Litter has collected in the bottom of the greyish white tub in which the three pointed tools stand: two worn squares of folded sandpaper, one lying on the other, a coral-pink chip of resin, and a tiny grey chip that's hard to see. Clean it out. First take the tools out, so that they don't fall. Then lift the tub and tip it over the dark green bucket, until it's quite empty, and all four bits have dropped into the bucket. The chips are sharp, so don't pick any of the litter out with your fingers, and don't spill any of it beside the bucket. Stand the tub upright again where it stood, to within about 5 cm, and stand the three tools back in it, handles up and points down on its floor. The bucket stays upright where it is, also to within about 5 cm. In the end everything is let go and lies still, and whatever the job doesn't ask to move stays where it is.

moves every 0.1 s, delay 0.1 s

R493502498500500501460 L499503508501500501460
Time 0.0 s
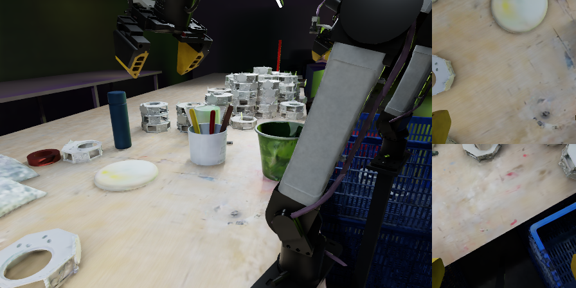C520 R594513500467588534570499572094 L473512371465589530568502573094

R487504495501500501460 L498506515502499501460
R475508491502496504466 L497510528506501502466
R466509487503492507487 L496510536511503504487
R464506485505487510493 L496509543516507505493
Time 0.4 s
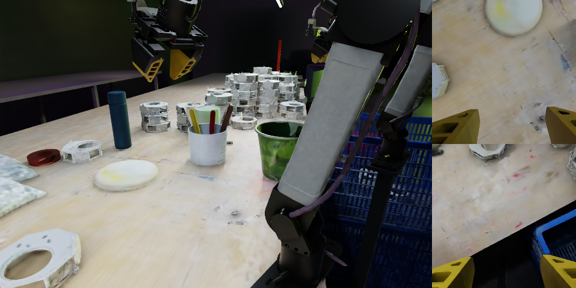C520 R588517497464588532566499575043 L473517377467588533570500571043

R463501485506483513500 L497504547520510506500
R462500484506479515500 L499500550524513507500
R461500483506476515500 L501499552525515507500
R460501480506473515500 L502500553525516507500
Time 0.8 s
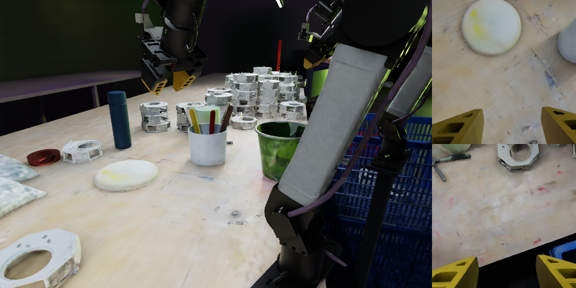C520 R578520492451583528552502585043 L473523390469581549577492563043

R459501479506472516500 L502499554526516507500
R459501477507471516500 L502498552526516507500
R459500476507471517500 L503496551526515507500
R459500475507471517500 L503494550526516508500
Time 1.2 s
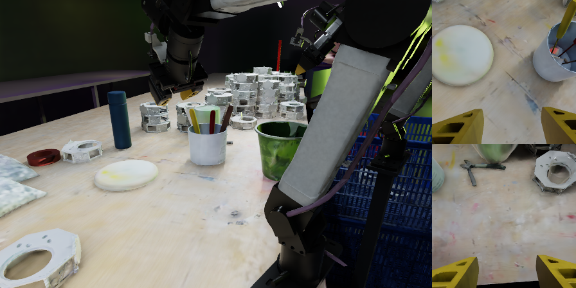C520 R568524487438577517531504595043 L475529402474572565584484551043

R459500476507471517500 L503494550525516507500
R459500475506471517500 L503497550525516507500
R459502476506470517500 L503499549524516506500
R459506475505470516500 L505499548524516506500
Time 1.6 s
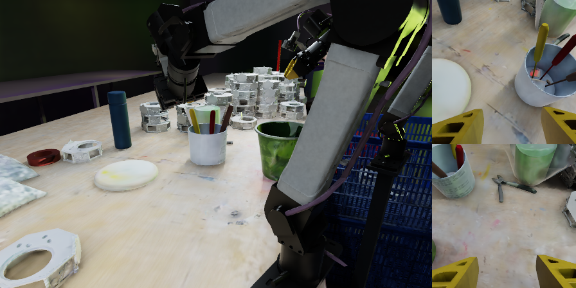C520 R557527481426567503505501600043 L476533415482557580591479536043

R461507474505470516500 L505496547524516506500
R462506473505471516500 L506495546525516507500
R463505474505471516500 L507496545525516507500
R465505474505471515500 L507498543522514506500
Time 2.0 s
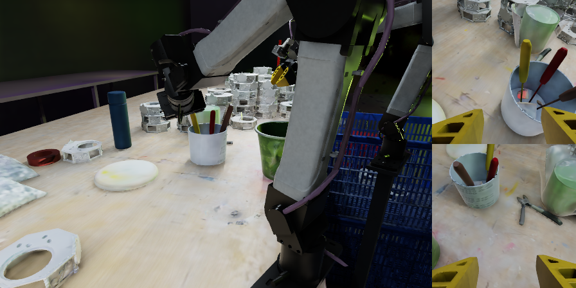C520 R546532474420558485479496598043 L478539427492542591595476519043

R466506474504472515500 L506499542520512505500
R467506473504472515500 L506506534512508502500
R468503473504472516500 L506513526504505499500
R467501474504472516500 L504505516502503499500
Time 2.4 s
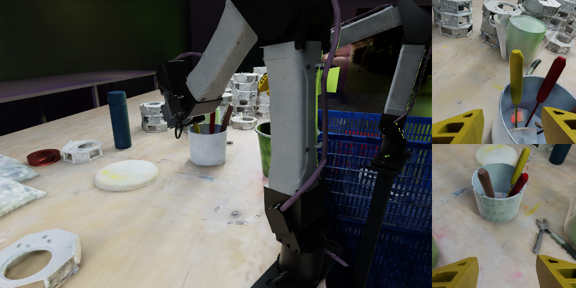C520 R536538468421552466456490589043 L480546438501531595597475508043

R467498475504472516500 L501496510503502501500
R476494481503479514500 L497488508504501502500
R481495482502484511500 L497487507504501502500
R484496484501488508500 L497488506504501502500
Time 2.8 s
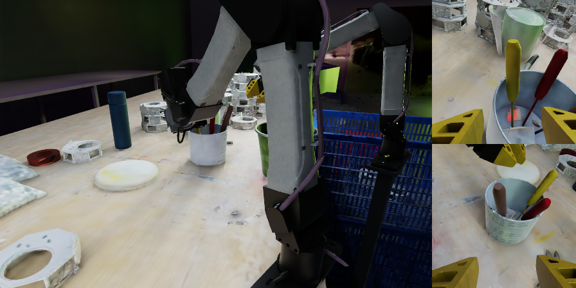C520 R526541462425545451438481576043 L481548440503532595596474506043

R481497485500489507500 L498490506503501502500
R482499487499491505500 L498492505503501501500
R488499490498493504500 L500496503
R490498491498495502500 L501499501
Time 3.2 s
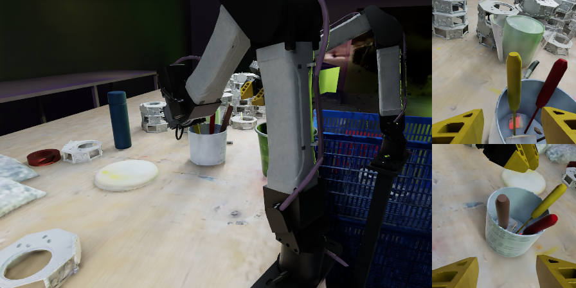C520 R522542459427543446434478572043 L480546442502530595597475506043

R491497492498496502500
R490498492498497501500
R490501492497498500500
R490502493497498499500
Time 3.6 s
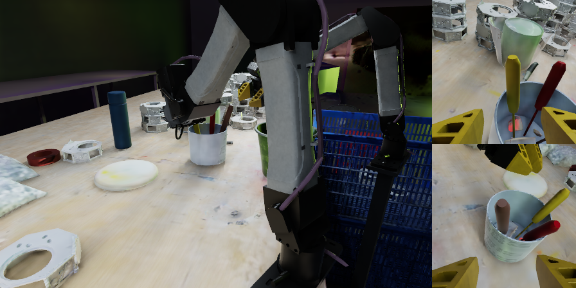C520 R519543458428542445433477570043 L480545442503529596597475505043

R491501495497499498500
R493499496
R496498497
R497499497
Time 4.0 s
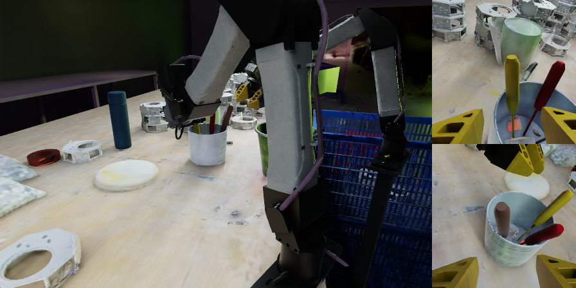C520 R518544457428542444432478570043 L480545442503529596597475504043

R497499498
R497499498
R497500498
R499501498
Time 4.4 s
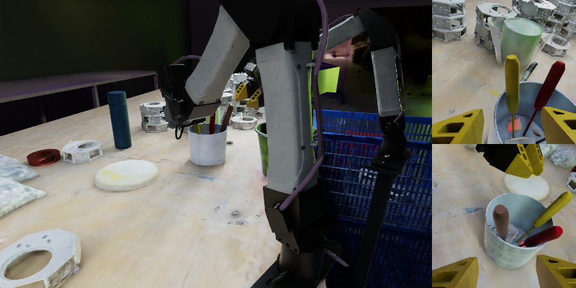C520 R517543457428542444432478570043 L480545442503529596597475504043

R500501498
R501501499
hold
hold
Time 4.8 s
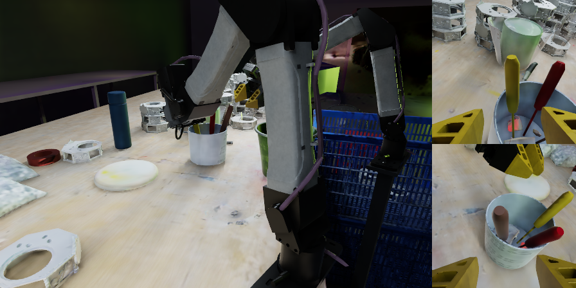C520 R517543456429542444432479570043 L480545442503529596597475504043

R495502496500500501500 L500505509498499500500
R490504493 L500509519496498500500
R480508486501501503500 L500513531494498500500
R473511483502502504500 L498512539492497500500
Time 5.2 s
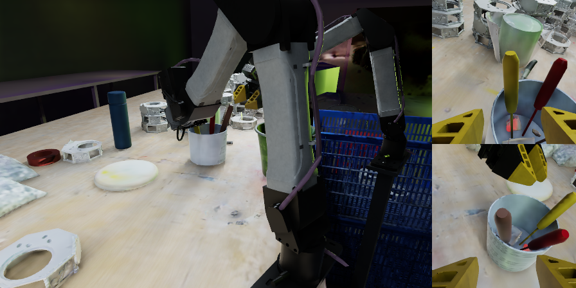C520 R516545454430542442431481570043 L482548445504531595597474504043

R470512482503503504500 L498508538495497501500
R469513483503504504500 L499505535497498501500
R476512487502503503500 L498504522498498501500
R483509490502502502500 L496502513498497500500
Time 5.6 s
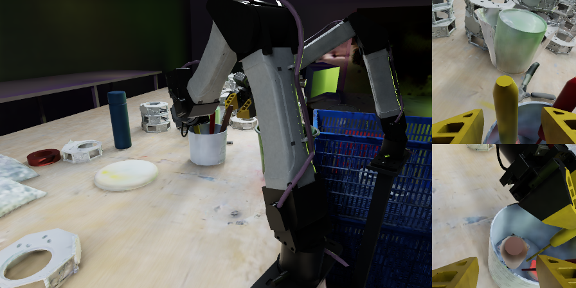C520 R508551445431542441430481569043 L483552458506535594597475503043

R488503496502502503500 L495499506499497500500
R490499500502502503500 L494497504499497501500
R492497503502502504500 L495497504499497501495
R493497504502502503500 L495497504499498501495
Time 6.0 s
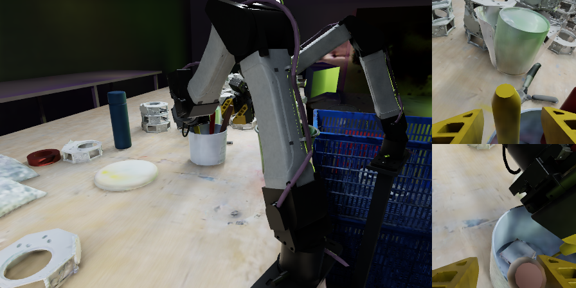C520 R506553443431542441430481569043 L483552459505535593597475504041

R495498503502502503500 L496498503
R495498503502502503500 L496498503
R495498503502501503490 L497499502500498500495
R496499503502501502490 L498500502500499500495
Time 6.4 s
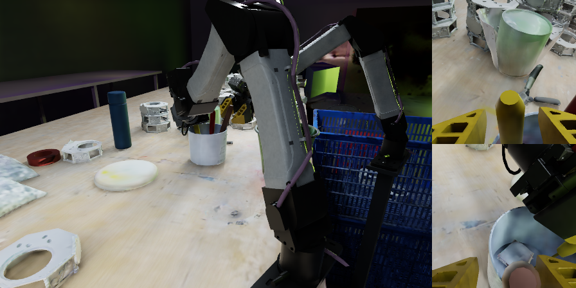C520 R505553443430542442430480569040 L482552459504535593597475505038

R496499502502501502489 L499501501500499500491
R497499502502501502494 L500500501500500500493
R498499501501501501491 L500499501500500500491
R499499500501500501494 L500499501500500500494
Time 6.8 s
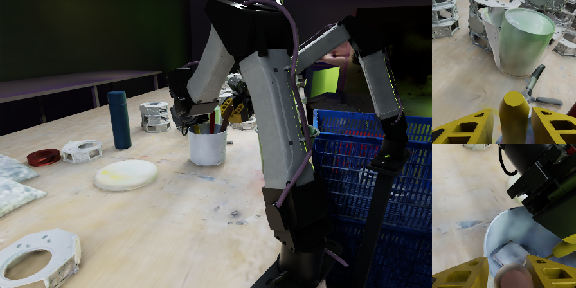C520 R504553444429542443432478570027 L482552460503536593597475506027

L500499500
hold
hold
hold
R501500500500500500486 L501500500500500500485
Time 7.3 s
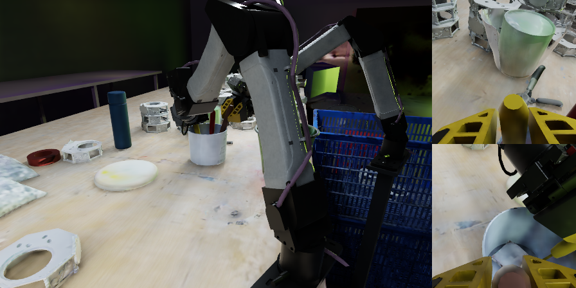C520 R504552444429541443432478570022 L482552460503536593597476506023

R501500500500500500486 L501500500500500500485
R501500500500500500492 L500500500500500500491
R501500500500500500492 L501500500500500500492
R501500500500500500492 L501500500500500500492
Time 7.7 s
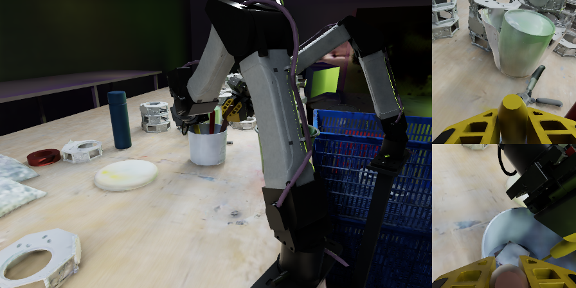C520 R504552444429541444432477570017 L482552460503536593597476506017

R502494499499500499490 L501494499
R503487499499500498490 L501488498498500499490
R504475499499500497490 L501477497497500498490
R506464498498500496490 L502466496495500498490
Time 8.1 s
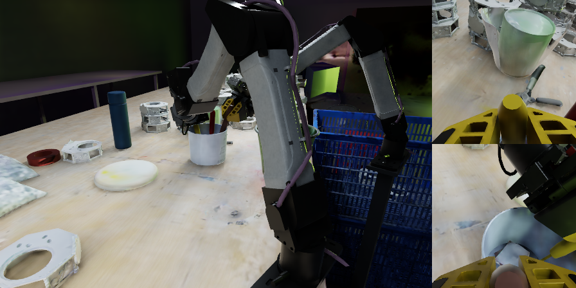C520 R504552444429542443432478570017 L482552460503537593597475507017

R508453498499500497490 L501459497492498497490
R511446498 L500453499490497498490
R512442498 L499457500487496497490
R512443498 L500466498484495496490
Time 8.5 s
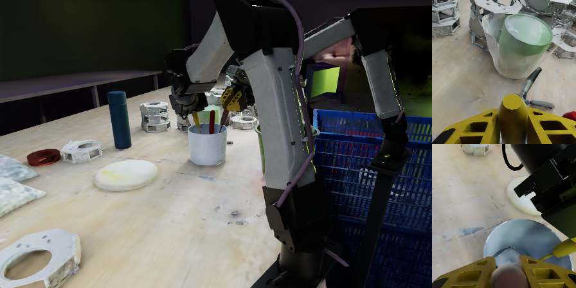C520 R504540444430544443431481570017 L481541462503546589595472511017

R513446498 L500475497483495496490
R514448498 L499482497482495495490
R512451500500500501490 L498490498481495495490
R510452501500500504490 L497499498479495494490
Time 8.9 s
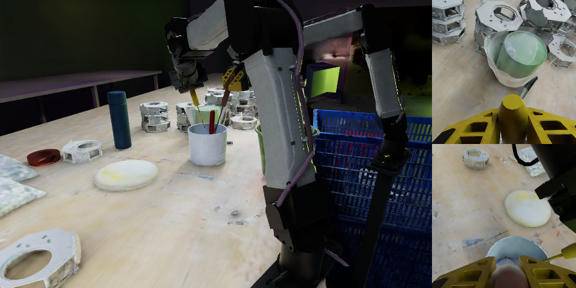C520 R505526443430543443431481570017 L480528465500555584595473518017

R509465501500500503490 L498505497479495493490
R509476500 L500504496480496493490
R509483499 L500503496486497495490
R508484499 L501503496491498497490
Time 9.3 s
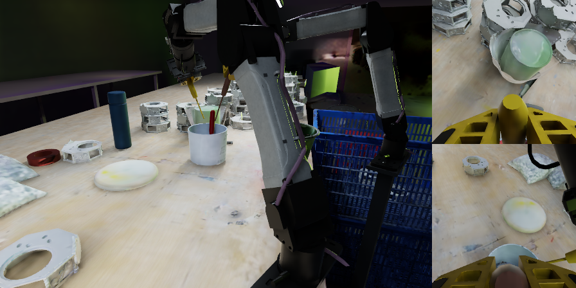C520 R505522443430543443431480570017 L478525468499565576593473525017

R507483499 L501504495495499498490
R506483499500499503490 L500500499
R504485499500499503490 L498496503500500500490
R502491500 L497494505502500501490
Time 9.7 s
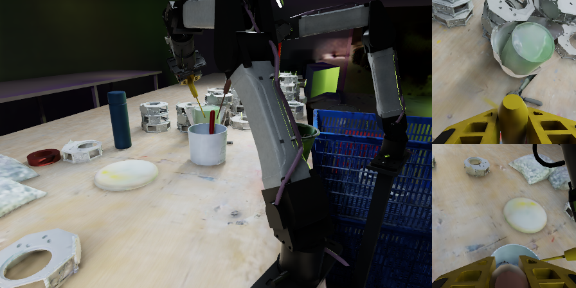C520 R507519443429543443431479570017 L478525467499569573592472527017

L498494505
R500504501 L498495505
R500504501 L498495504
R499504502 L499498501
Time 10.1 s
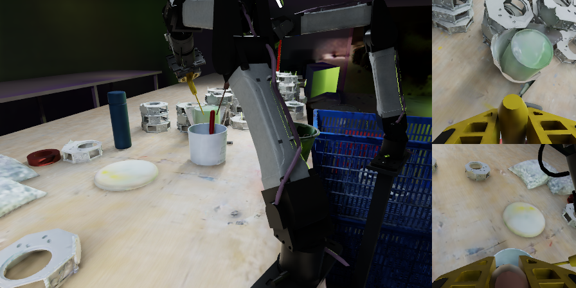C520 R507516442429541443431478569017 L478523469499567574593473526017

R499504502
R499504501
R499504500
R499504500
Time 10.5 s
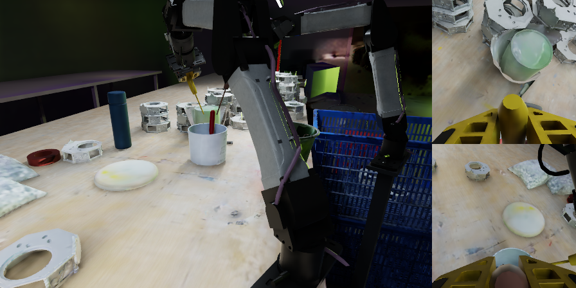C520 R507516443429541443431478569017 L478523469499568574592473527017

R499504500
R499504500
R499504500
R499504500
R499504500
R499504500
R499504500
R499504500
R499504500
R499504500
R499504500
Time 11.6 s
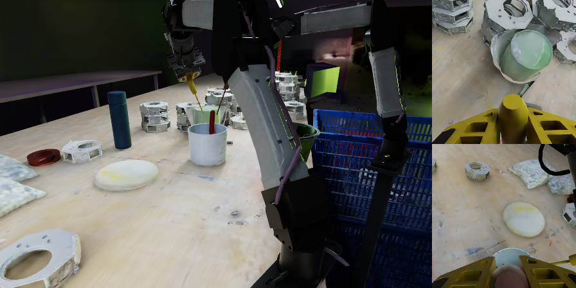C520 R507517443429541443431478569017 L478523469499568574592473527017

R500503500
hold
hold
hold
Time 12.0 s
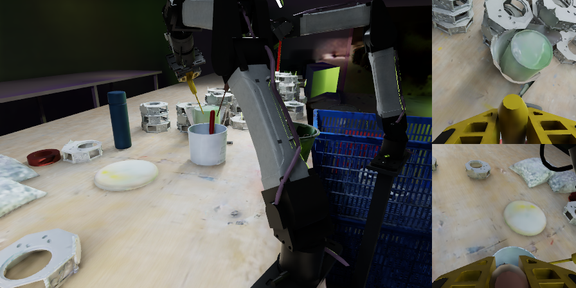C520 R507518443430542443431479569017 L478523469499568574592473527017

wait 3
R506495496500501501490 L502500493
R512492492500502501490 L503499486
R522486487500506501490 L505503472497499500490
R529471485501511503490 L508496461496498500490
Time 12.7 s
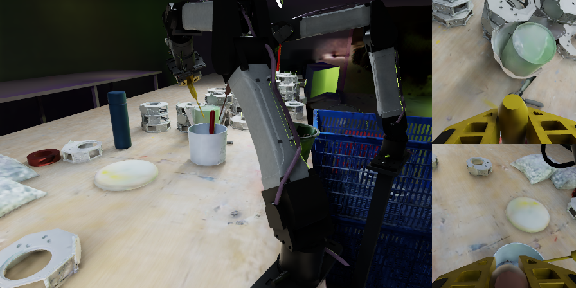C520 R509521443430543443431482570017 L478529467500571571592472528017

R533460481501516505490 L507489455495497501490
R532457481501519506490 L504489454493496501490
R531465484501521504490 L504500453488495500490
R530474488500523502490 L506514451484495498490
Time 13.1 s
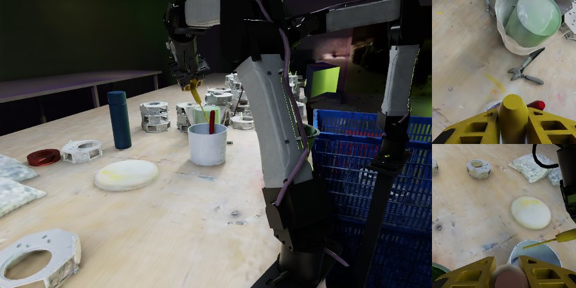C520 R520515435424543451439480577017 L481530456500576565590472532017

R531481490500523501490 L507524449481494497490
R533483490500524500490 L507525447480494497490
R534482491500524501490 L506523448481494498490
R535482492500524501490 L506520449481493498490
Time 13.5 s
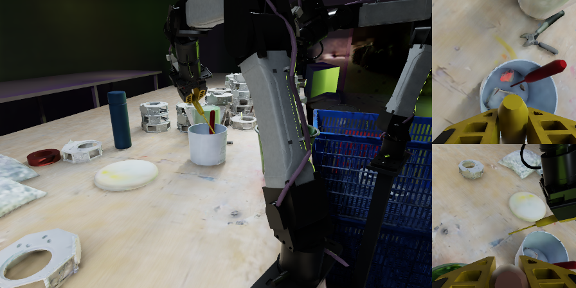C520 R532510426417544465453479586017 L483540443501588548587476542017

R537486495500525500490 L506521449482493498490
R537490496500526500490 L506522450481493497490
R537492498500527500490 L506524451481493497490
R538493500500527500490 L506524453482493497490
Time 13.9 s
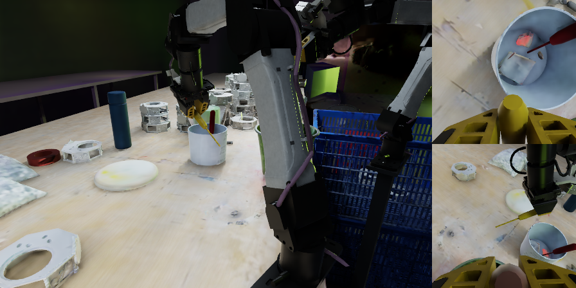C520 R543507419413543477465479591017 L485548432502594534585481549017

R536492502500527501490 L506525453482493497490
R536492504500527502490 L507525453482493497490
R536493505500527502490 L506523455482493497490
R536493505500526503490 L506524455482493497490
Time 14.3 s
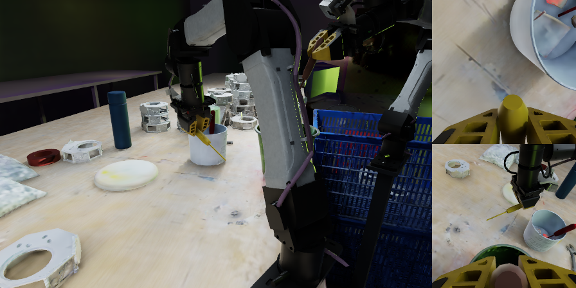C520 R554506411411544490478478595017 L486559422504598517581487557017

R537491505500523504490 L506526456481493497490
R537487504499521506490 L507530455480493496490
R536484502498516506490 L507533456480494496490
R536484499498513506490 L507537457480494496490
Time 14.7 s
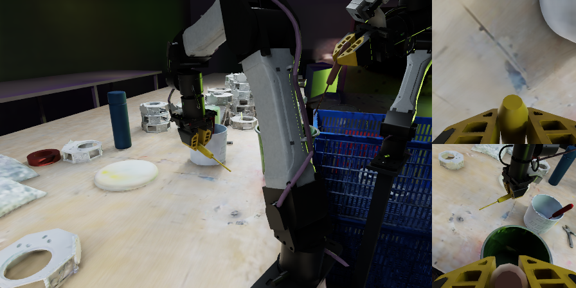C520 R568508404411545500488477597017 L488567412507600503577493563017

R535488498498511505490 L506542460483495496490
R536490497499510505490 L505543464487496497490
R535492498499510506490 L504536471491498498490
R535491499498510506490 L505530477493499498490
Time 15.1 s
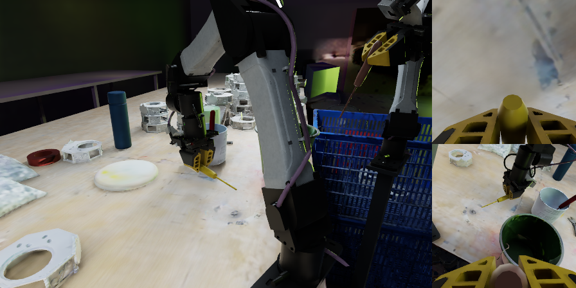C520 R581509395411546499488478597017 L489580403510599491575498566017

R529491497498507506490 L504519484495499498490
R522489493499503505490 L503513486495499498490
R511487501499504506490 L504509486495500498490
R503484507499504507490 L504507485494500498490
